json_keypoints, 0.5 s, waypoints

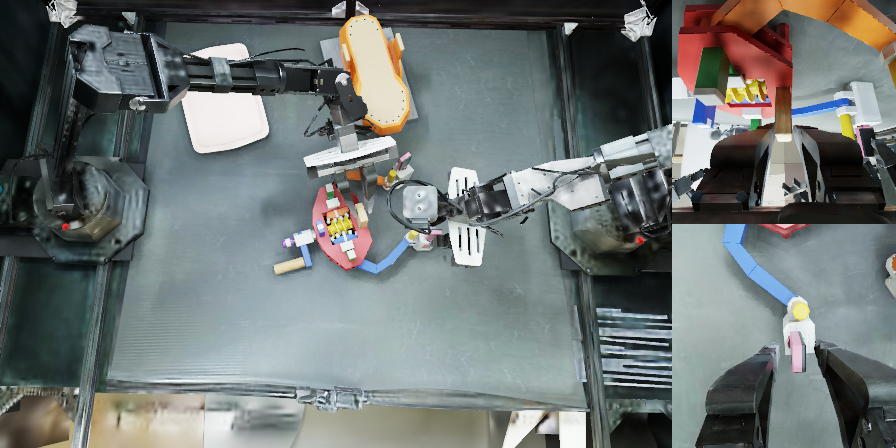R -49 -145 86, 0 36 -93, 100 -1 0, 27. L -10 -22 81, -70 -22 -68, 29 -96 1, 14. Camera -284 22 937, 28 0 -96, 2 -100 1
{"right": {"points": [-48.7, -187.8, 197.9, -72.2, -144.9, 85.8, -25.2, -145.5, 85.6]}, "left": {"points": [74.1, 4.6, 162.6, -4.6, -37.9, 80.9, -14.6, -5.4, 80.6]}}

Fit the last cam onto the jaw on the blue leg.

{"right": {"points": [-48.6, -194.0, 221.9, -72.1, -151.8, 109.6, -24.6, -152.4, 109.4]}, "left": {"points": [74.6, 4.5, 158.9, -5.7, -31.2, 76.7, -11.6, -12.1, 76.6]}}
